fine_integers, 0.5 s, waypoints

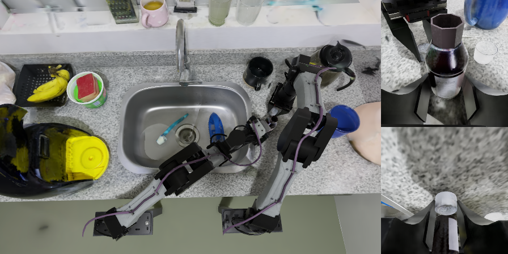R 419 -369 177, 4 -1 -100, -50 -87 -1, 32. L 350 -328 186, 47 -89 2, -89 -47 0, 47. Camera 78 -20 1001, 32 0 -95, -2 -100 -1
41930,-36889,17692,30333,-8066,663,3207,34953,-32781,18580,15405,-9282,15656,4706

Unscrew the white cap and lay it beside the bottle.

41839,-37022,17531,30233,-7873,682,0,34933,-32752,18580,15436,-9271,15630,231
